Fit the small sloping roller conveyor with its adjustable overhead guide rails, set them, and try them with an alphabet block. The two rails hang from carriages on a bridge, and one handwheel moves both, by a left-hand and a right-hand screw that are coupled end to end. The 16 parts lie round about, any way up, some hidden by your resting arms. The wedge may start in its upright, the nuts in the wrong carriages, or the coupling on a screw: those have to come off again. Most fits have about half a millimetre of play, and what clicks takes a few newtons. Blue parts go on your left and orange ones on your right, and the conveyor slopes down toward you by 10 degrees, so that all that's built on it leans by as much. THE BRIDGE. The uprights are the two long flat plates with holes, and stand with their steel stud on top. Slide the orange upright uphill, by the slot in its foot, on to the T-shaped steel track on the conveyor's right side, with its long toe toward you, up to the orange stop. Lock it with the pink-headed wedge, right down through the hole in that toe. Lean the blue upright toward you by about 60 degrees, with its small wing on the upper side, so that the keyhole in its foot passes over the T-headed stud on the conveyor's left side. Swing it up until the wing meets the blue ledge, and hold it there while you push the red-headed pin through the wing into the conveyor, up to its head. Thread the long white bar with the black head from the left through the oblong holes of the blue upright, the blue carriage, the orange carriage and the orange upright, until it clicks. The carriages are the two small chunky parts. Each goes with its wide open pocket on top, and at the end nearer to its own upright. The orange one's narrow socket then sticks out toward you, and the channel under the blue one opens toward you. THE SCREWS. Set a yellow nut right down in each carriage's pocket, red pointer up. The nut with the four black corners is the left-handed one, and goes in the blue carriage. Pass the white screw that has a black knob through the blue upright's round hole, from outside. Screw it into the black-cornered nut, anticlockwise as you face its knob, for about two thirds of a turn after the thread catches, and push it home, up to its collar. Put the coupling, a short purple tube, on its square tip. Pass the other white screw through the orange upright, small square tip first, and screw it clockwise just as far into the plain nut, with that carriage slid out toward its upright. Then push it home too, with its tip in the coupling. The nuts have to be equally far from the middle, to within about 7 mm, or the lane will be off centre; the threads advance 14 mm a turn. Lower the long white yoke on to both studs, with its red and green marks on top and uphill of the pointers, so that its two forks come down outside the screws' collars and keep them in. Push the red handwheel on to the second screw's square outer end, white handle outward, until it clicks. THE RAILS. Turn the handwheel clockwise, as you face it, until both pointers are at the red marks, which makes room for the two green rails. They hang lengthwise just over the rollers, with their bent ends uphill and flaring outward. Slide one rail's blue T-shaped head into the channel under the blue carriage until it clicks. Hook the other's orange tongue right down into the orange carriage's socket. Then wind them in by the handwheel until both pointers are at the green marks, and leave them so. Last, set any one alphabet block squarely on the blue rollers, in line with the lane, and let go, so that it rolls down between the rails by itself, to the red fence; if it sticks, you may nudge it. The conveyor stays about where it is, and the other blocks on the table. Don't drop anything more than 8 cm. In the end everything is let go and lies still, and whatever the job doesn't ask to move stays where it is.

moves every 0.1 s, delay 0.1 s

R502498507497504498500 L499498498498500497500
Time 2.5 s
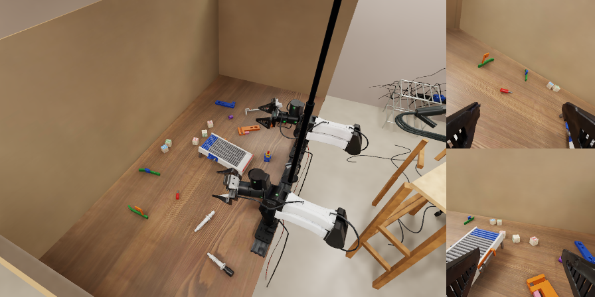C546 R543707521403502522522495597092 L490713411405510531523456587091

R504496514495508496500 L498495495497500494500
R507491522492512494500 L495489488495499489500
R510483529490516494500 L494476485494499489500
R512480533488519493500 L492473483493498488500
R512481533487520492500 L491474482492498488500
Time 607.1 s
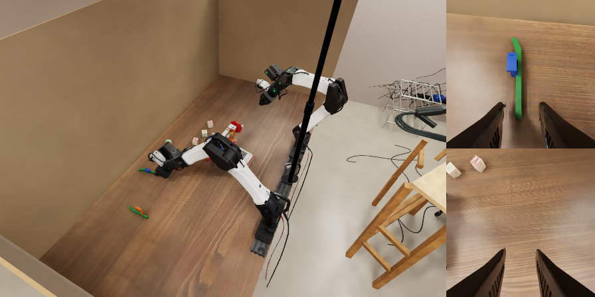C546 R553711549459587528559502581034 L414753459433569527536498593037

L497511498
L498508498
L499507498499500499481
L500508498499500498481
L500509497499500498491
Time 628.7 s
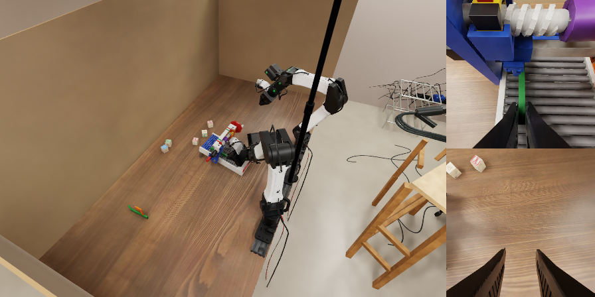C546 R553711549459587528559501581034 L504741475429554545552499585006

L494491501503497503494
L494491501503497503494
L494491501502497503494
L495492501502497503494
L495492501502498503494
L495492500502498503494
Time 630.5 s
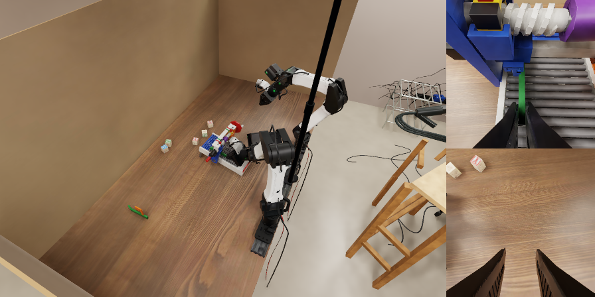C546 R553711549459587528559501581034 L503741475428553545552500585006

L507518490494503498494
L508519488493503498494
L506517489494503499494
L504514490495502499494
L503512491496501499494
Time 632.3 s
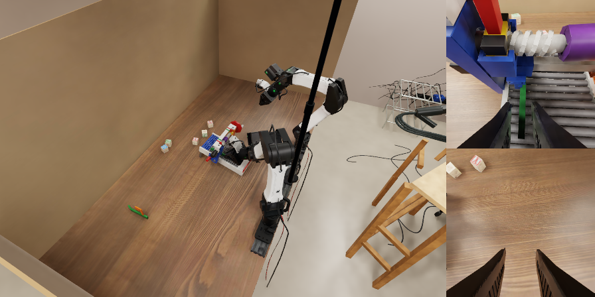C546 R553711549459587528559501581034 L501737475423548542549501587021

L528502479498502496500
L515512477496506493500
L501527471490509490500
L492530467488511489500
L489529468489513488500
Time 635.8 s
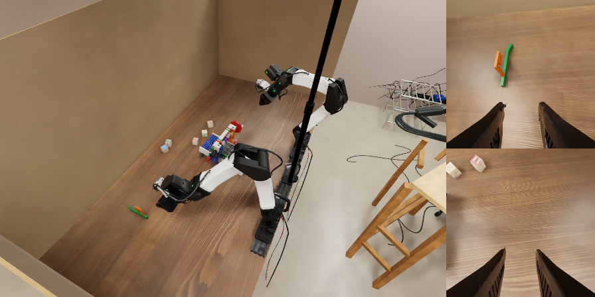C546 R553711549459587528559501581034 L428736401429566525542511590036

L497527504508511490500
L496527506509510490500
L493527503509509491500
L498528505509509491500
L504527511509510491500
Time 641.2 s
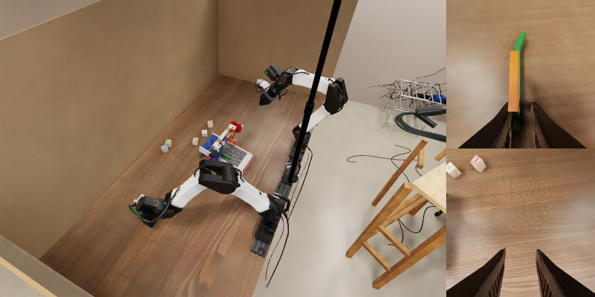C546 R553711549459587528559501581034 L410756400439571536549498587019

L492497498
L494497499
L495498499499500502493
L497498499499500502493
L498498500
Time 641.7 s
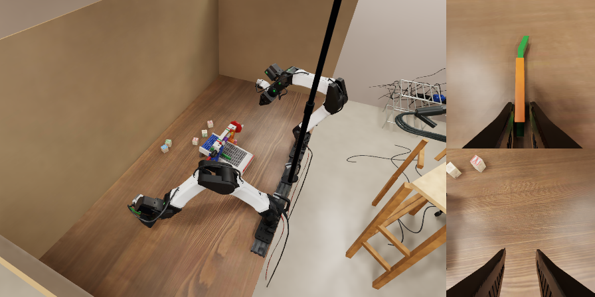C546 R553711549459587528559501581034 L409756399438570535549499587013

L499498500
hold
hold
L500499501500500500487
L500499501500500500487
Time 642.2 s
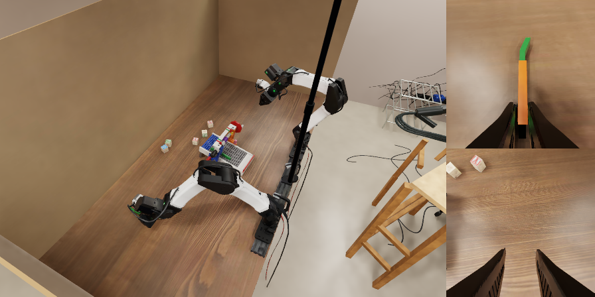C546 R553711549459587528559501581034 L408756399438570535548499588007

L500499501500500500494
L500499500500500500494
L500499500500500500494
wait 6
L502482503501503501494
L504465505501505501494
L516468512503513499494
L525473518505520499494
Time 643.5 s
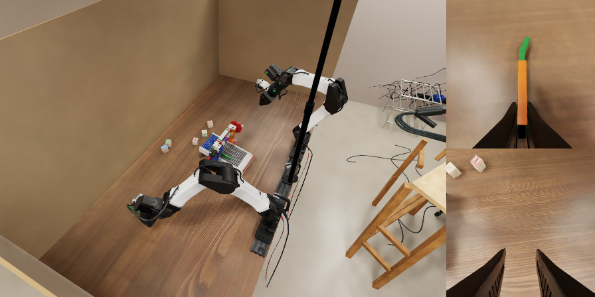C546 R553711549459587528559501581034 L412755400443574537551496586007

L530478522508523499494
L535482522511523498494
L528482517510518500494
L531485516514516498494
L537489516517515495494
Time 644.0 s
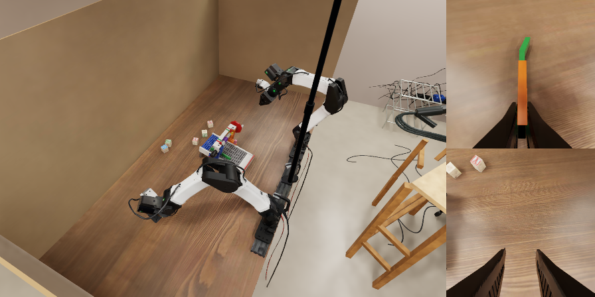C546 R553711549459587528559501581034 L425755409464573557570481569007

L529488512515511496494
L529487514517511496494
L533489516520511493494
L538487517523511492494
L537486517526510492494
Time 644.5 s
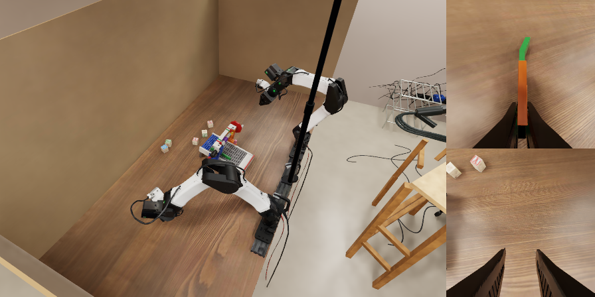C546 R553711549459587528559501581034 L437753415481564574575460553007

L537476525524512495494
L536466533521515499494
L530457537512517506494
L522448540505520514494
L523437543502522519494
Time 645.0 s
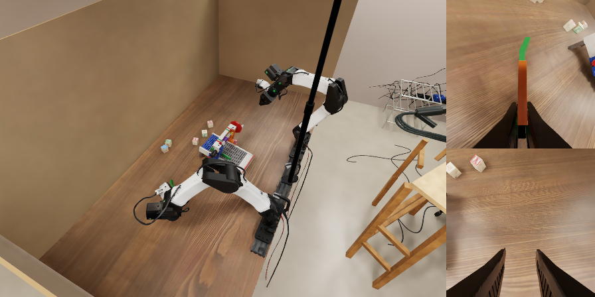C546 R553711549459587528559501581034 L449746426498554584579450534007

L524432542502523522494
L528436539500522521494
L531442536498521520494
L531453530495519518494
L529460525493516517494
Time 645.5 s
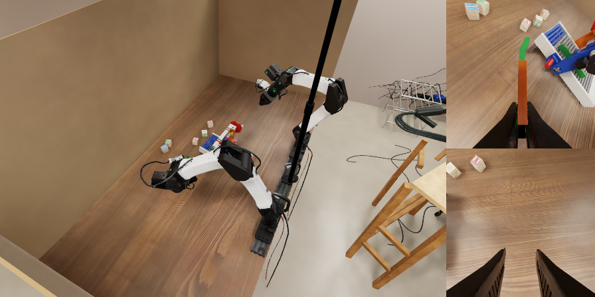C546 R553711549459587528559501581034 L462726444514558580594466508007

L523469518494513515494
L527467517494513515494
L533464519493515515494
L537462519494515516494
L535462516495515516494
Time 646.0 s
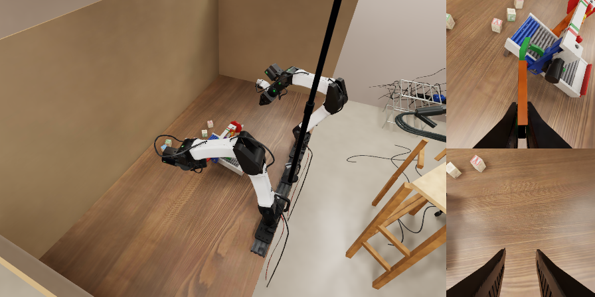C546 R553711549459587528559501581034 L477715454521570568598483488007

L532467510495513515494
L530471508495512514494
L532472505494512516494
L535470503493512517494
L526474501496509515494
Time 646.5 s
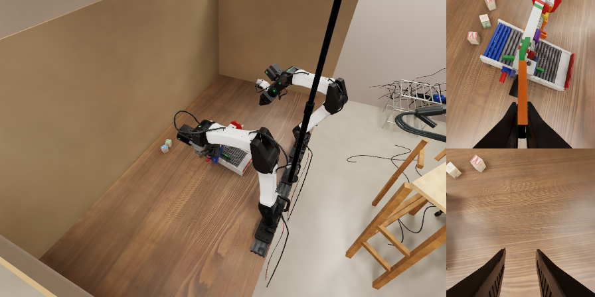C546 R553711549459587528559501581034 L490707458521579557596495472007

L526477499495508515494
L530480498494508514494
L527483498494507511494
L514502499494499505494
L502522502493492500494
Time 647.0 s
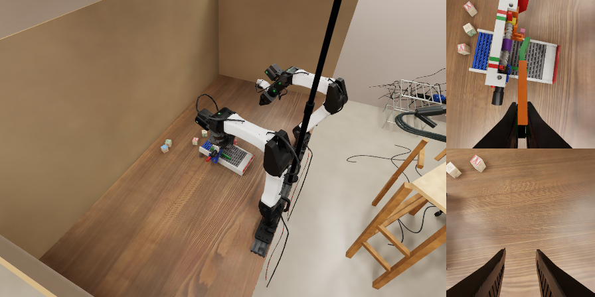C546 R553711549459587528559501581034 L500702460514586548592507460007

L500537504491488495494
L503533499491489493494
L502537500490488492494
L502540502491488493494
L503543502490488493494
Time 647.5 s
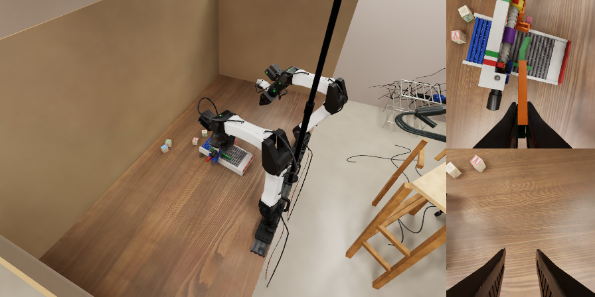C546 R553711549459587528559501581034 L500712463511590543595503469007

L504536498491489493494
L505528500492491501494
L506523503493493507494
L507518501494495506494
L508501500498497510494
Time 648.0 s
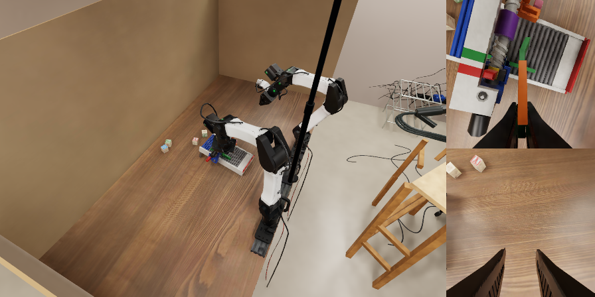C546 R553711549459587528559501581034 L501723467505593535597505475007

L508486504502500515494
L508484502502500512494
L504489497502499507494
L499498493500497503494
L500501493500497501494
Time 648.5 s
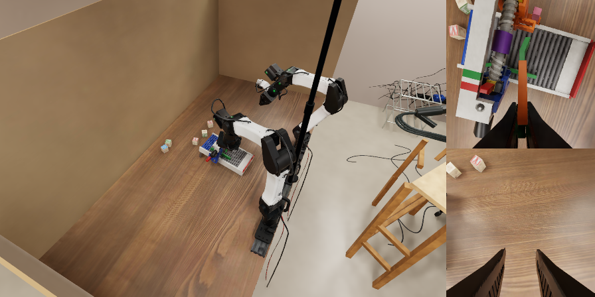C546 R553711549459587528559501581034 L503719469494593537595517473007

L501500494
L502500494
L502499496
L501498497
hold
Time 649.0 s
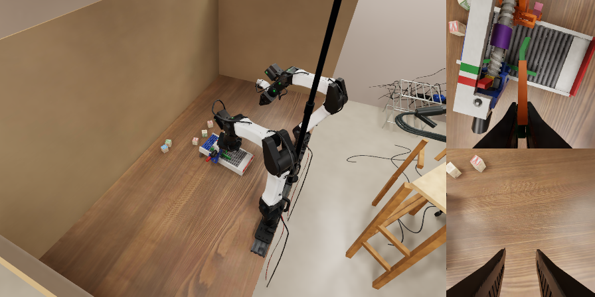C546 R553711549459587528559501581034 L503719468493593537595517475007

hold
hold
hold
L505492505502502506494
L510483511504504511494
L520478515505507513494
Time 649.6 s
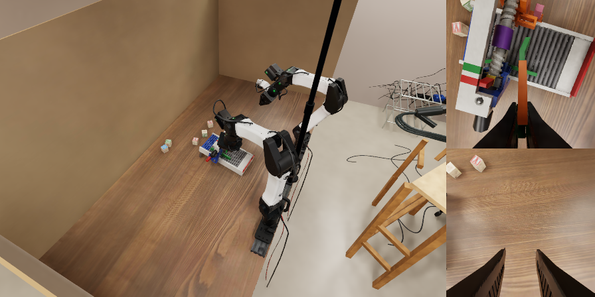C546 R553711549459587528559501581034 L505717469490591539594522473007

L526478514504508513494
L533491510501502505494
L537502507499494499494
L534508504498489495494
L533514502497483493494
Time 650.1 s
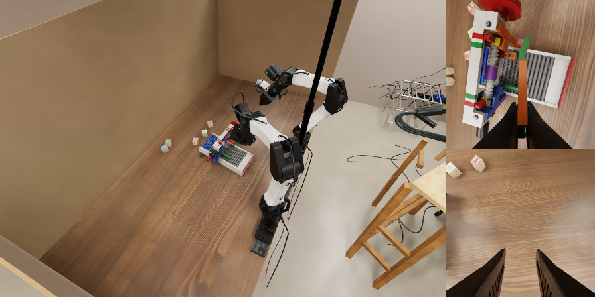C546 R553711549459587528559501581034 L521713475486589544591529471007

L532518502497479492494
L526519501497480493494
L518522499496478493494
L511524499495475494494
L505527499496473494494
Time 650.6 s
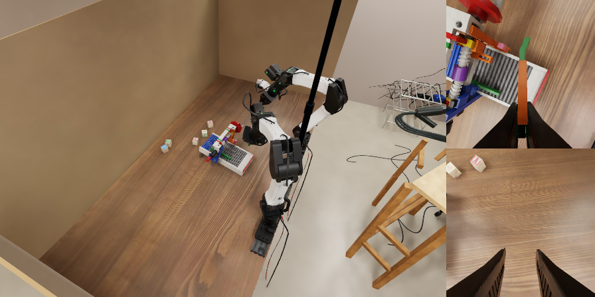C546 R553711549459587528559501581034 L531716476485590541597521490007

L500527498496471495494
L496525498498471496494
L495523499499471497494
L495523498499471497494
L495524497499471498494
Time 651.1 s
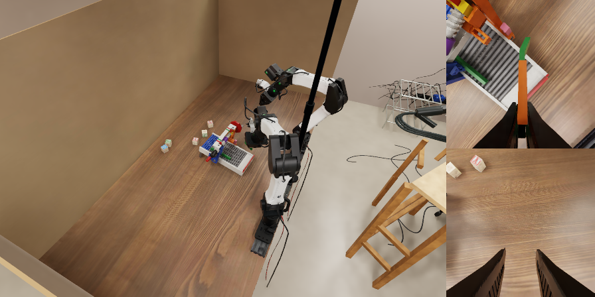C546 R553711549459587528559501581034 L530724475477592533595514527007

L496524497499471499494
L496524496500471499494
L495523496501471500494
L494522496501471501494
L492520499503473503494
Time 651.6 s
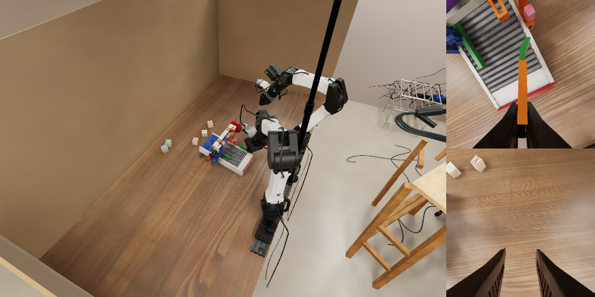C546 R553711549459587528559501581034 L530730473470591527582510556007

L491519502505474505494
L484517506507475505494
L477515509508476505494
L478514509507480504494
L482513506505483503494
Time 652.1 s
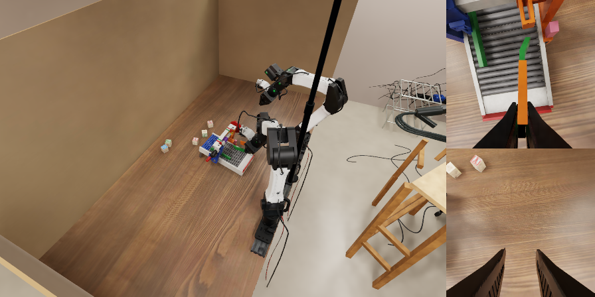C546 R553711549459587528559501581034 L526733478460586531563501578007

L488512503503487502494
L492511502502490500494
L488511502501494506494
L484511502500498512494
L482513500499499515494
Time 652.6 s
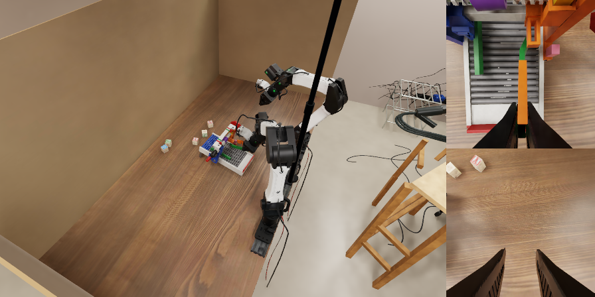C546 R553711549459587528559501581034 L523734482454581537554493584007

L482514498498499516494
L482514498497500516494
L483514498497500516494
L484514498497500516494
L484514498497500516494
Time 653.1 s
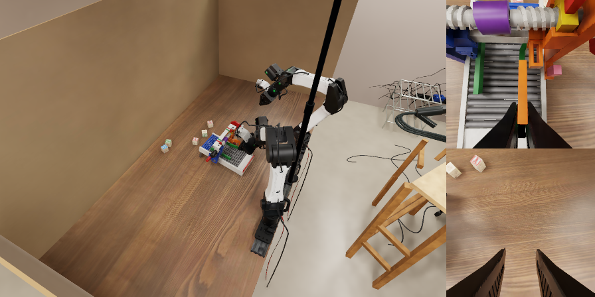C546 R553711549459587528559501581034 L517735485441568543554493584007

L485514498497500516494
L486514497496500516494
L489513495494499513494
L492511496494499510494
L493508499496499508494
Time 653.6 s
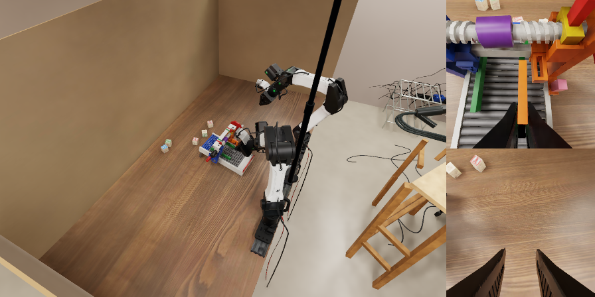C546 R553711549459587528559501581034 L514736486433559546554496584007

L494507502498499507494
L494508502498499506494
L494508502498499506494
L495508500497499505494
L495507498496498505494
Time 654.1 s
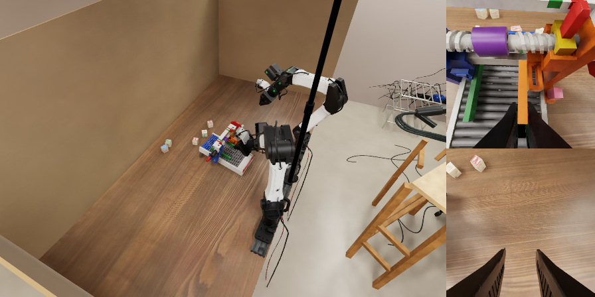C546 R553711549459587528559501581034 L513736488431554549554493584007

L496507497495498504494
L496507497495498504494
L496507497495499504494
L496507497495499504494
L497506498496499503494
L498504499497500502494
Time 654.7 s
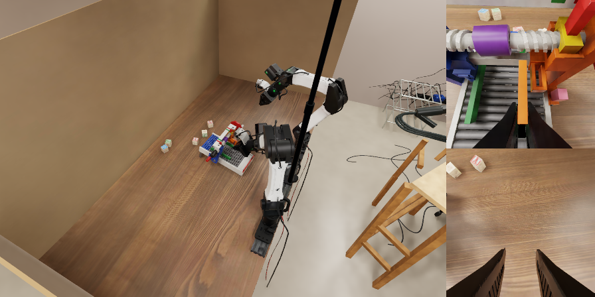C546 R553711549459587528559501581034 L512737487429553546553498585007

hold
hold
L500500502
L500500502
hold
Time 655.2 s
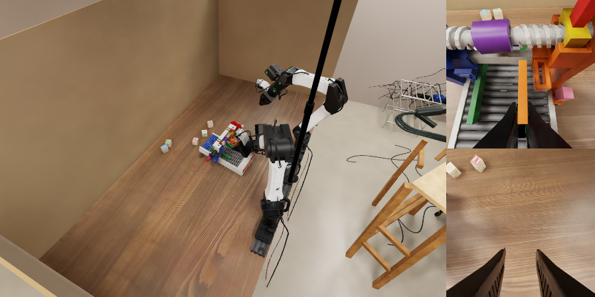C546 R553711549459587528559501581034 L511738487428553545553500585007

L500499502
L500499502
L500499502
L500499502
hold
L501499502
L501499502
L500499501
L501499501
hold
L500495508502500499494
L500491514
L501494514
L501499510
L502502509
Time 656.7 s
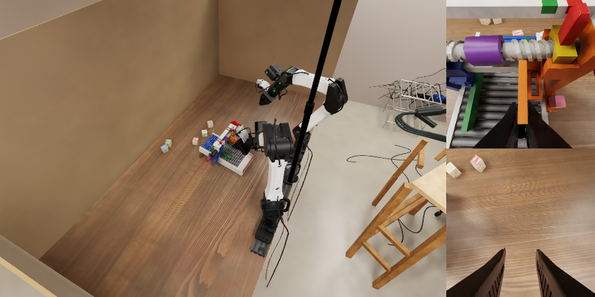C546 R553711549459587528559501581034 L511736490427552545552500585007

L504504509500502497494
L505504508500502497494
L505502506500502497494
L503502502
L503502501
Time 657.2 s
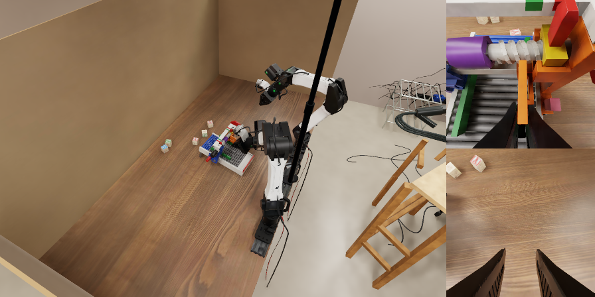C546 R553711549459587528559501581034 L511736492428553545553499585007

L503502501
L502502501
L502502500
L502502500
L502501500
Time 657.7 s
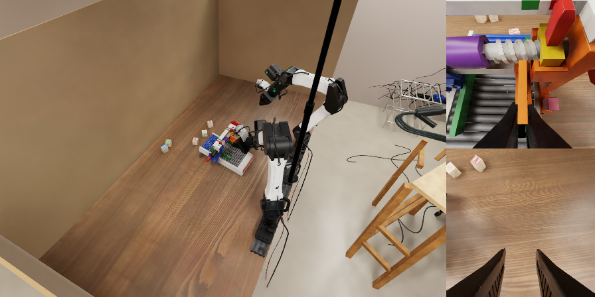C546 R553711549459587528559501581034 L511737493429554545553499585007

hold
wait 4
L501501500
L501502501
hold
hold
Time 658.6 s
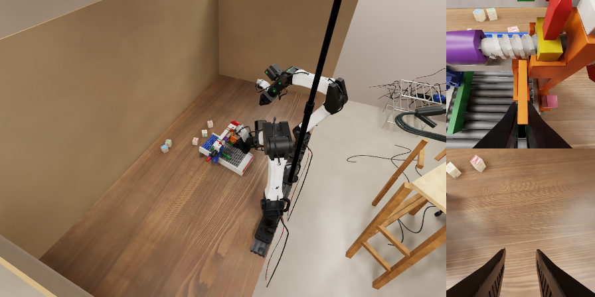C546 R553711549459587528559501581034 L512737493429554545554499584007

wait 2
L499499500
L497499499501499501494
L497499499
L497499499
L497500498
L497500498
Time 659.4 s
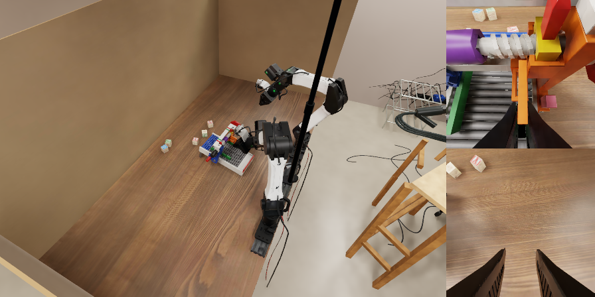C546 R553711549459587528559501581034 L512737493429554546553498584007

L497500498
L497500498
L497500498
L497501497
L498501497
L498501497
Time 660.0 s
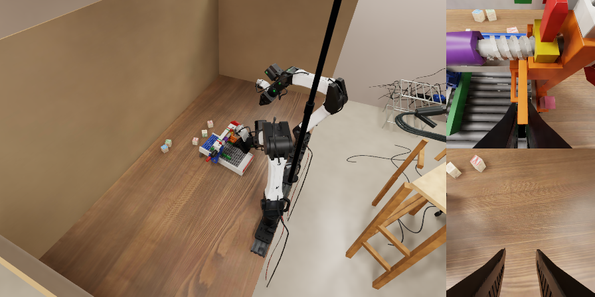C546 R553711549459587528559501581034 L512737493429553546553498584007

L499501497
L499501498
L500501498
L500502498
L500502498
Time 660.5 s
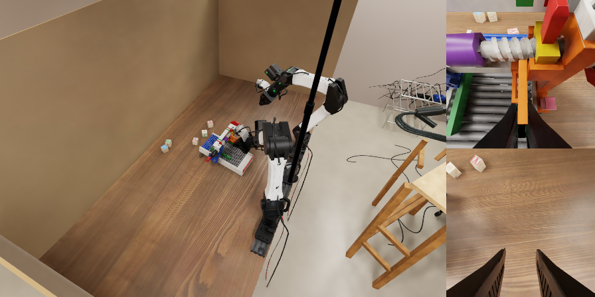C546 R553711549459587528559501581034 L512737493429553546553498585007

L500502498
L500502498
L500502498
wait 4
L500502501
L500504501500500499494
L500507501
L500510501499501498494
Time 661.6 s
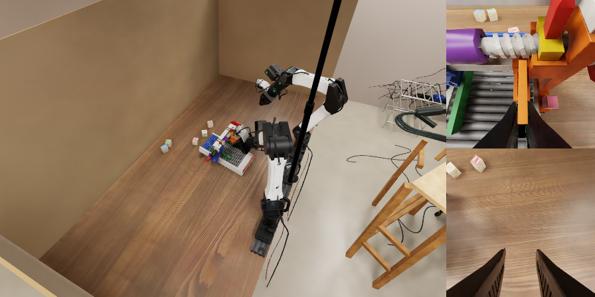C546 R553711549459587528559501581034 L512738493429553546553499585007

L500509501
L500511501
L500512501
L500512501
L501512500498502497494
